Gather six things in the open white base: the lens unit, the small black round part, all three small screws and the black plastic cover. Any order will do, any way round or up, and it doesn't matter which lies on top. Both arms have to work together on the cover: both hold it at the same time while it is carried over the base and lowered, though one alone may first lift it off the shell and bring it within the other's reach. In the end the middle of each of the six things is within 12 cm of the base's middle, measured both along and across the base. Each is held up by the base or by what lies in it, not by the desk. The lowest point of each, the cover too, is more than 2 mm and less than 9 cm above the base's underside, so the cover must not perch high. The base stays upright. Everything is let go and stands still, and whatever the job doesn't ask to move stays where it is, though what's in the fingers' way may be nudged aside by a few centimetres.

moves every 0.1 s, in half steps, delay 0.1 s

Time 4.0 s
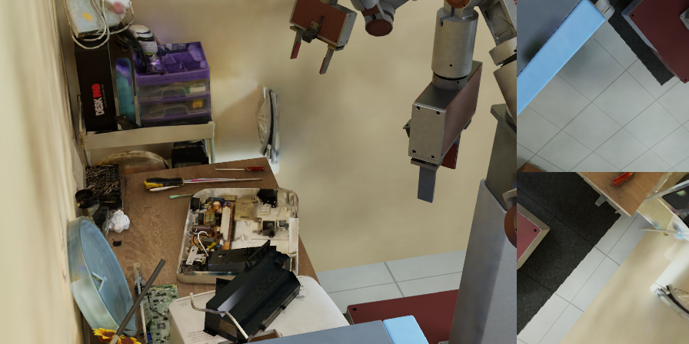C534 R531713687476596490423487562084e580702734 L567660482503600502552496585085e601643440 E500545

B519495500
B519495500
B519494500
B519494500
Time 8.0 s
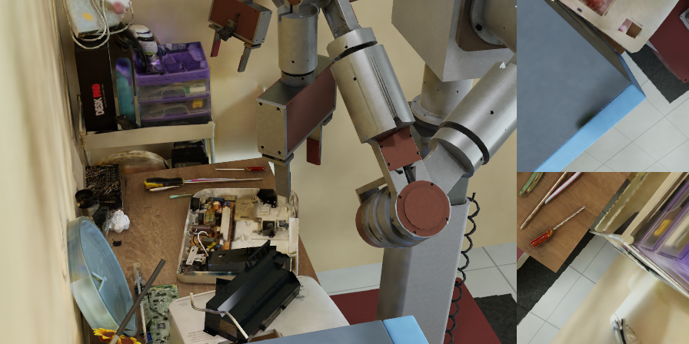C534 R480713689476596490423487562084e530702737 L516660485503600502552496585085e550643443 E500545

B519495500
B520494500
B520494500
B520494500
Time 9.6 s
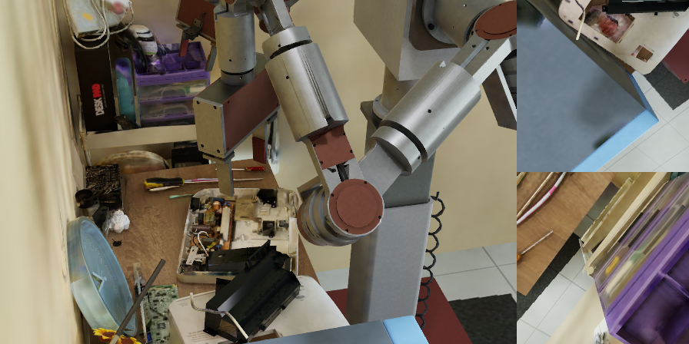C534 R459713690476596490423487562084e509702737 L495660486503600502552496585085e530643443 E500545

B514495500
B510496500
B505498500
hold
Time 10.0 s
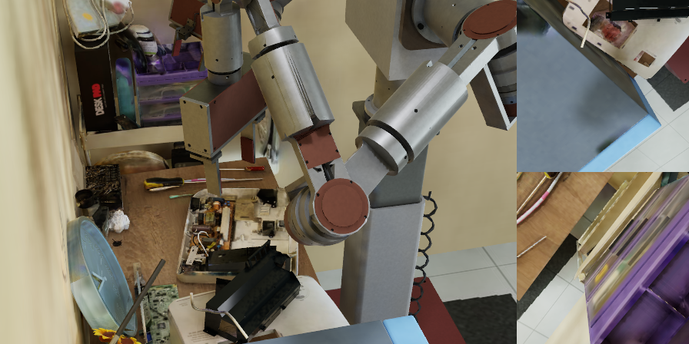C534 R455713690476596490423487562084e505703737 L491660486503600502552496585085e526643444 E500545

hold
hold
R490506481498504502500 L497512516502506502500
R479510465495510503500 L494526531504512503500
R464518439493516505500 L489550555507520506500e504522503
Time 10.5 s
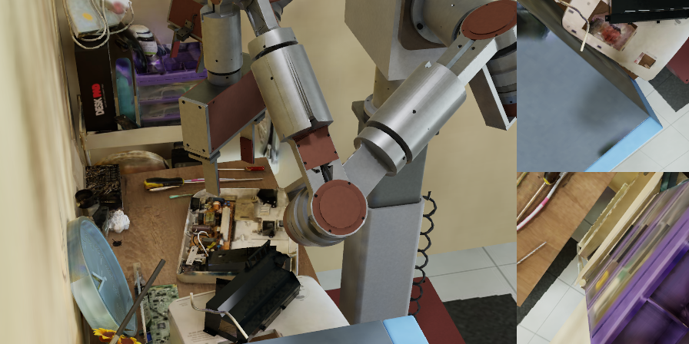C534 R454714687474596490425487564084e505703735 L491662488502600503555496584085e525645444 E500545

R452526418493522505500 L484568576509528508500e502536509
R444530403491524506500 L485578585511530508500
R438530395488526508500 L485582593513534509500
R440532396489526506500 L485584595511534508500
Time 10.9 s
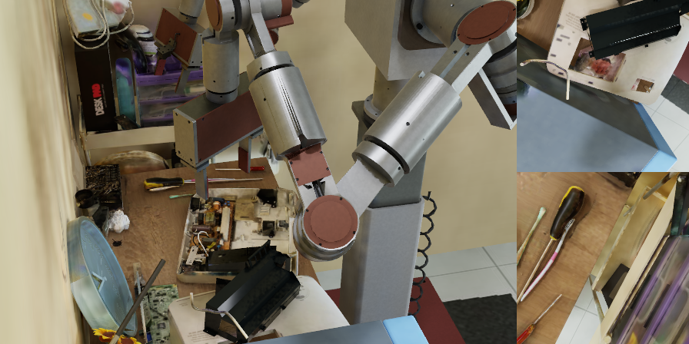C534 R443720670468594489438489578084e503706721 L487677505498599510572495569085e524655449 E500545

R440532394491526506500 L484586597511534508500
R438530393490526508500 L482584596512534511500
R438530393488526508500 L485584595513532509500
R440530394488526508500 L485586593511532508500
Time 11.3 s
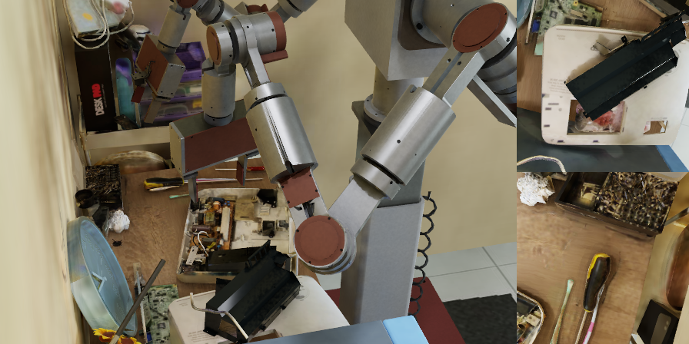C534 R429727647461591489457493590084e503707703 L483695526494598519588496546085e524670459 E500545

R440530394490526508500 L485586593511532508500e508550538
R445530401491524506500 L489594584511530508500e518552534
R447526408491522506500 L489602573509526508500
R461518431493516505500 L493606554505516503500
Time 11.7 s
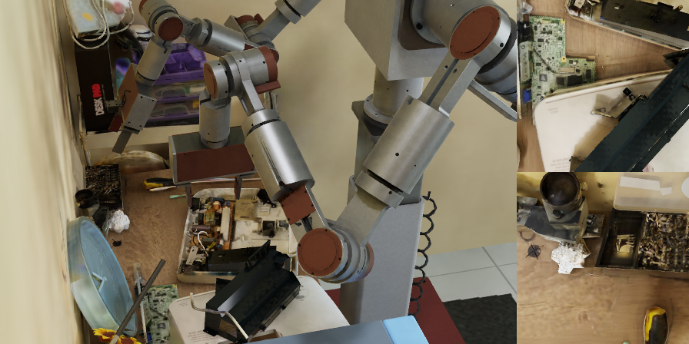C534 R415734626454588490477498597084e502705685 L479715544493596528597500523085e527682467 E500545

R473512450495510503500 L495606534504510503500
R487504475498506502500 L501580516502506500500e538550526
R497498493 L503554507e532542525
Re492498509 L501526504
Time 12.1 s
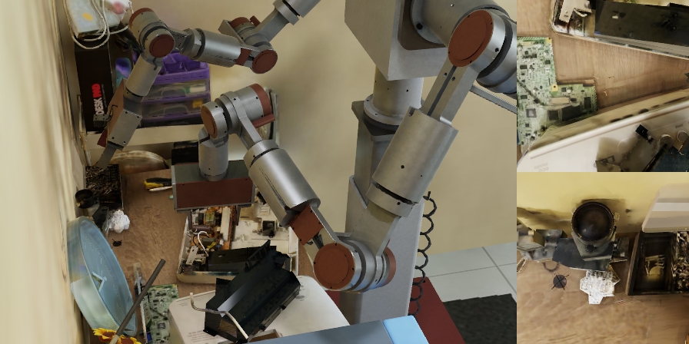C534 R410737617451587491483501599084e501702677 L478734551494595531599501515085e534692472 E500545

Re492498509 L500506500
hold
hold
hold
R493514494500506500474 L498518502496504501480
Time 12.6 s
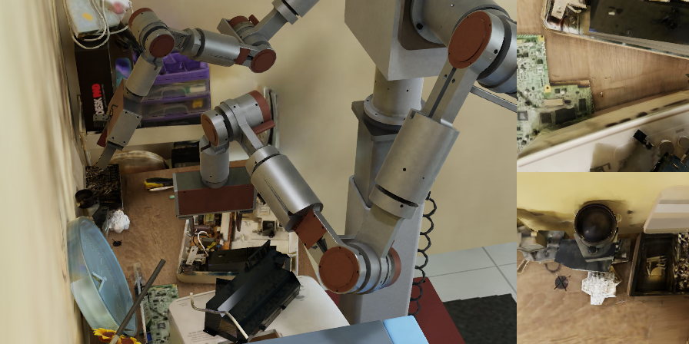C534 R410736617451587491483501599084e500701677 L479737551495595531599500516085e535694474 E500545

R484526489500510500474 L495536503492506500480
R477546481500514500490 L493566507484512499493
R473564480500518500500 L490590508478516499500e497528563
R486554487502510500500 L490604510478514499500e509538575
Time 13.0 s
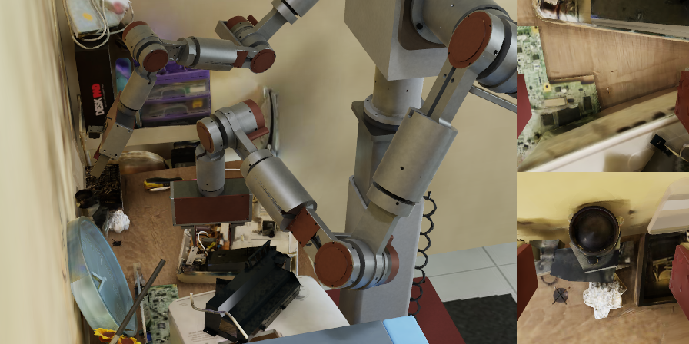C534 R407745615451587496493501600059e500700674 L477748552496597522600502508066e534695478 E500545

R497538495 L493616513480512498500
R498520498e494500511 L496608509486510497500
R500506500e489500514 L497598505490508498500e522530553
L497572504496504501500e530534551
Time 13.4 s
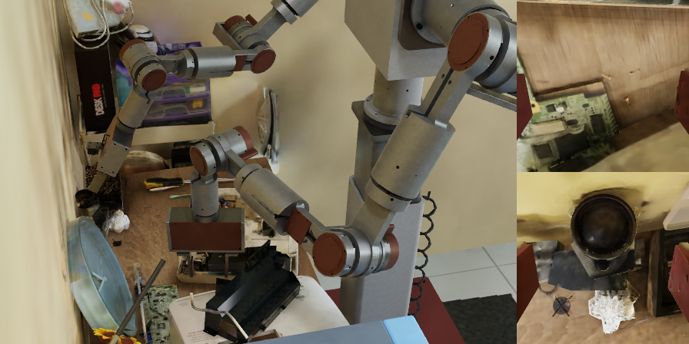C534 R406752613451587497495500600059e499699673 L475771553499600509600501499065e535701490 E500545

L503548507
L502524500
L500506500e504504511
Le502504511
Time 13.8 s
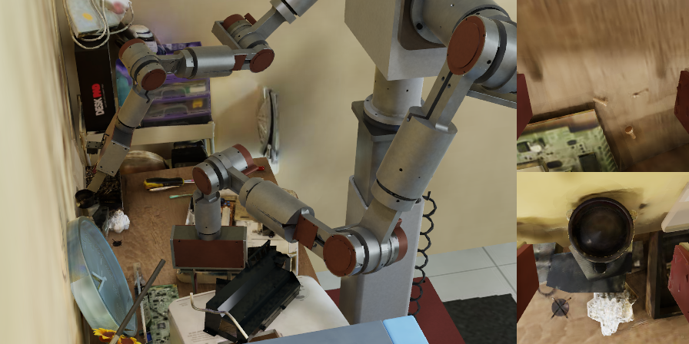C534 R405752613450587497495500600059e499699673 L475781554499600508600501498065e539705496 E500545

hold
hold
hold
R494512499 L502506498498500500460
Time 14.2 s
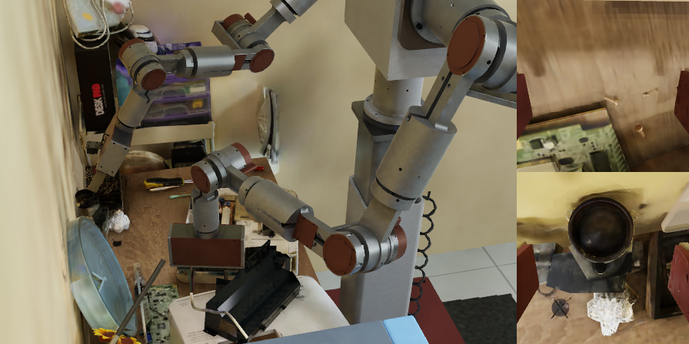C534 R405752613450587497495500600059e499699673 L474780554498600509600502498065e539705497 E500545

R486526497 L504514499498500500460
R478542498 L504518499500500500477
R472556496 L504518499500500498492e522518523
R476546497500498500500 L504518499e525518528
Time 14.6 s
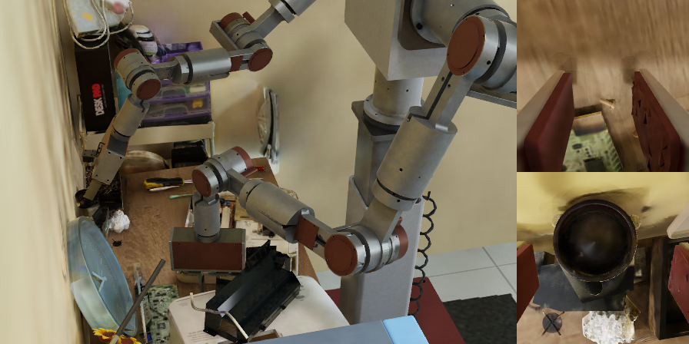C534 R402759614451587498496500600059e497697673 L475783553499600508600502498025e540706497 E500545

R482530496 L506518501
R484522497 L503518496
R488518498 L501516496
R494508499 L500510492
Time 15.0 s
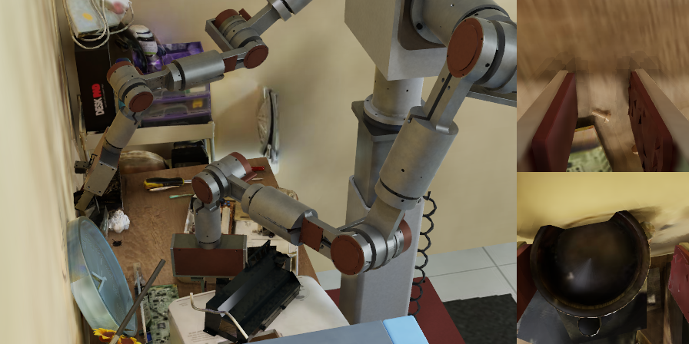C534 R396765612449586496495501600059e495695671 L476787553499600508600501497023e543708501 E500545

Re494500509 L500506488e514508503
R504504503500500500460e496502509 L500504492500500500478e513508505
R501504504500498500460 L500502498500500500478
R504504503500498500460 L507504495500498500493
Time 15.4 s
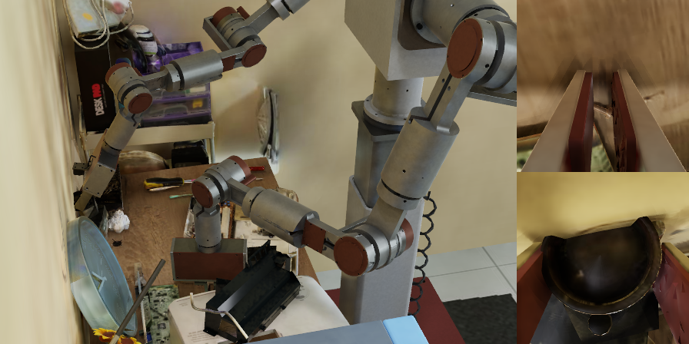C534 R396765611449586495495502600044e494694671 L476788551499600508600501497008e544709501 E500545

R504502503502500500460 L504498499500500500493
R502504502502500498460 L502500498500500500493
R502492502 L501490506
R502480502 L502480511
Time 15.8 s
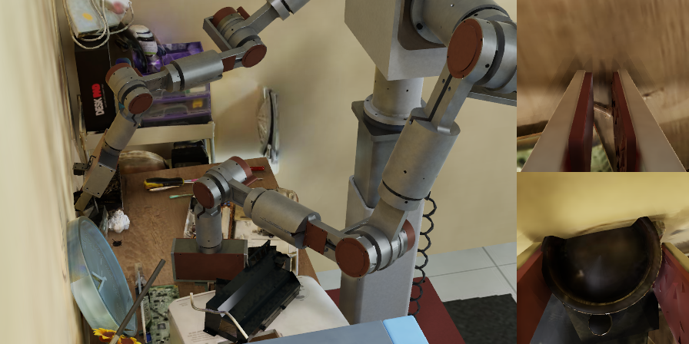C534 R396765611449586496495502600044e494694671 L476787551499600508600501498008e545709501 E500545

R502466502 L500464510
R502454500 L498452508
R500462500 L499460504
R498472500 L500470500
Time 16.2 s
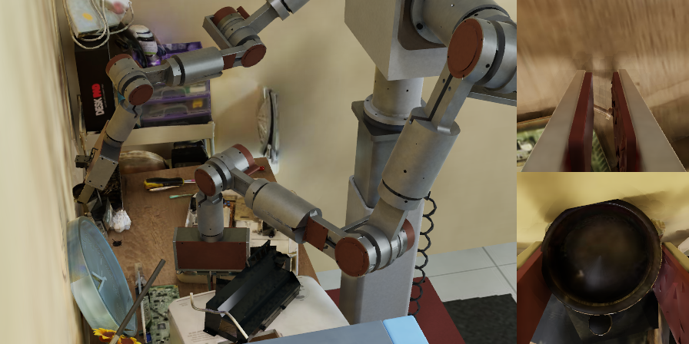C534 R398760612451587498495500600044e494695672 L477780553500600508600501498008e545709501 E500545

R498484500 L500486500
R498494500
hold
hold
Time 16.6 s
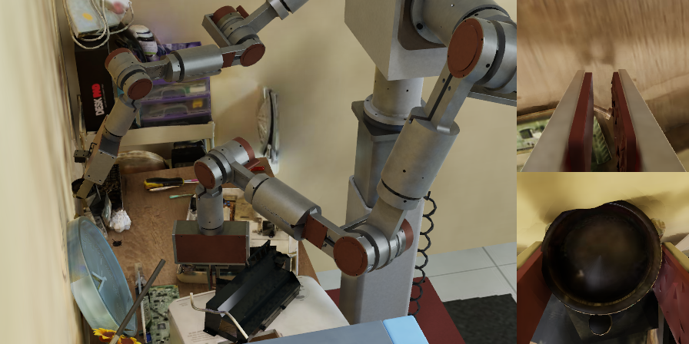C534 R398757612451587498495500600044e494695673 L477777553499600508600501498008e544709501 E500545

hold
R519500506 L503484507
R538498512 L508468512
R571500523500504500490 L521458539504498499493
R594500530 L531452566508496500493
R613504534500504500490 L533464568508498502493
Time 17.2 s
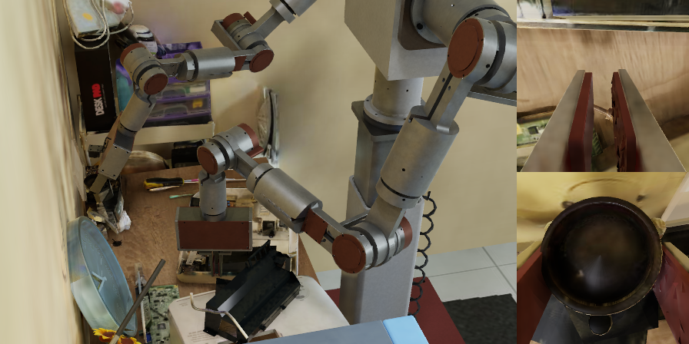C534 R409755615450587497496501600044e500702677 L480769559499600510600501500008e544709503 E500545

R617500537498506502490 L532476562508498500493
R621502537 L532484562508496500493
R621502539500504500490 L532490562506496499493
R621502539500506500490 L534520564506498499493
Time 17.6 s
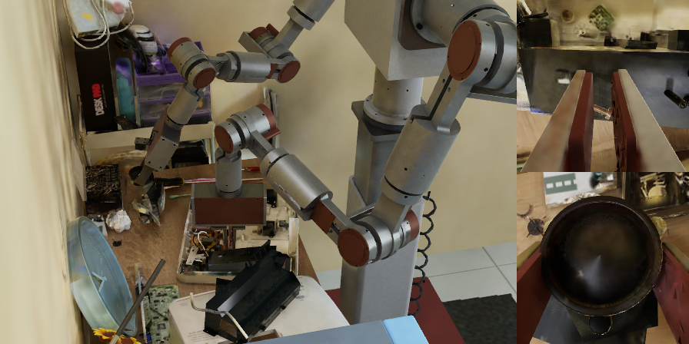C534 R434754623449586498499502600044e517714687 L486765573498599516600501503008e547712510 E500545

R619500537500506500490 L532546564508498502493
R613504534 L524572542
R608506533500504500490 L512590521
R575518524 L505570507
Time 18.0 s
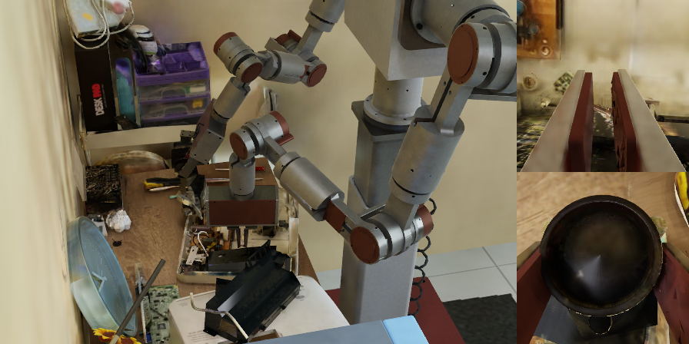C534 R459754630449586500503502600044e534720695 L492776584497598520600502504008e553714515 E500545

R542526513 L502546500
R519528508 L500522500
R505528503 L500504500e512504513
R500514500500500500515 L500500500500500500514e512504513
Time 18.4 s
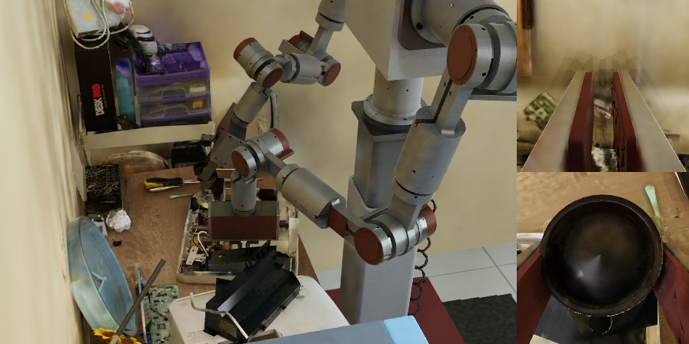C534 R467759633449586500504502600044e543722699 L492784584497598520600502503008e555715516 E500545

R500502500500500500515 L502500502500498498513
R500500500500500500510
hold
hold
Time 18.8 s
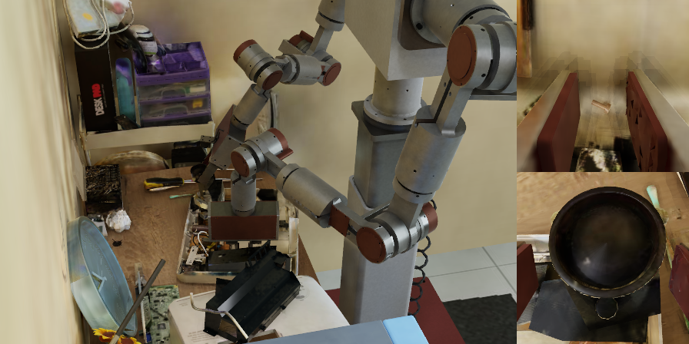C534 R467760633449586500504502600059e543722700 L492785585498598520600501504021e556716518 E500545

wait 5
R500482500 L500480500
R498464500 L500462500
R482458488500498498491 L498430491
R468456479500496498491 L495404485498498500500
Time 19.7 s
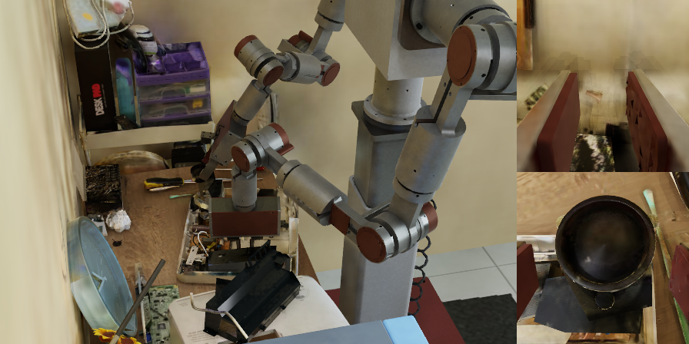C534 R467756633449586500503501600056e541721698 L493779584499598520600500504021e555715518 E500545

R443486462499494496500 L485406456492488500540
R425522450499492494500 L478412430488482500540
R413536446501490494500 L478442428488484498524
R410544441502490492500 L479472432488486498500e474488468
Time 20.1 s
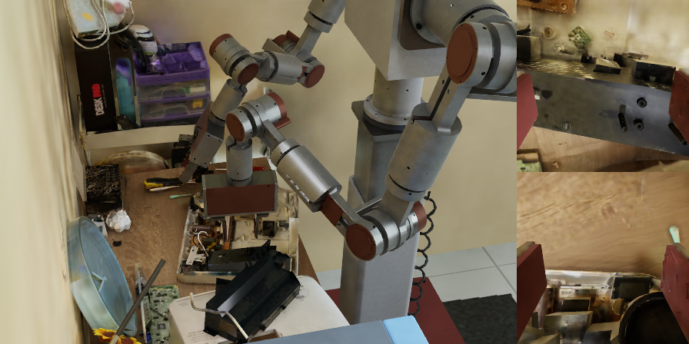C534 R454756625453588498498501600051e529718690 L490760574498599513599500513061e550713516 E500545

R408544439502490492500 L480490429488484498500e477488461
R410542441502490492500 L477500424488482500500
R410542441499490494500 L478534426488482500500
R408542439499490494500 L479564431488484498500
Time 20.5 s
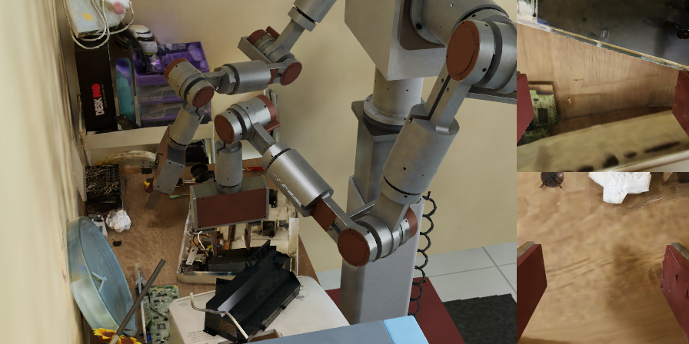C534 R434767612458591496491500600051e514710679 L485759558498600504597501526064e547711510 E500545

R419550447501492494500 L488586457492490498500
R430552451501492496500 L495600483e512504480
R459544469500494498500 L499578494e507502485
R482532486 L501550496
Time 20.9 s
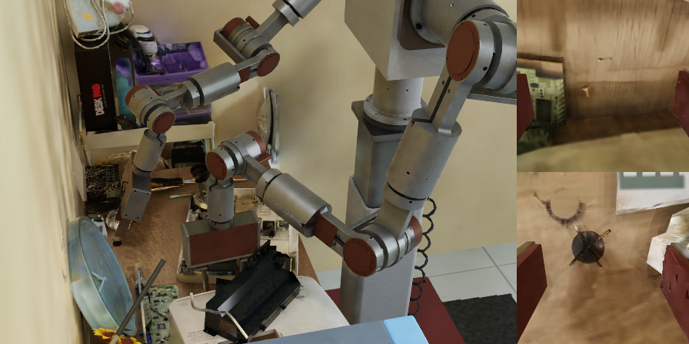C534 R418778602462592494485500599051e502698667 L482777550498600499595502532064e549712505 E500545

R495518495 L502524500
R498502498 L502506500
R498498498
hold
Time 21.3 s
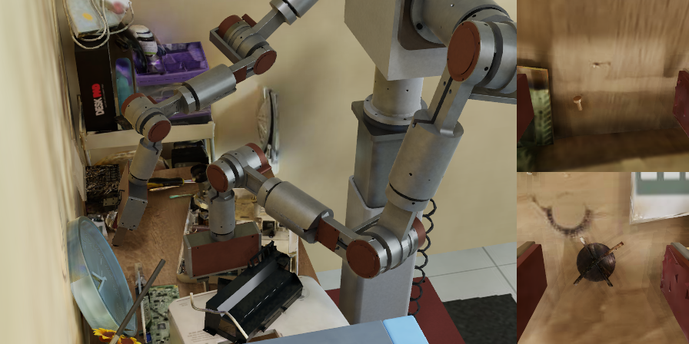C534 R417782601463593494485500599051e500696664 L483781549499600499595502532064e550712504 E500545

hold
hold
hold
R499510496500500498493 L498506500498500500460
R498518491500500498493 L496512501498500500460
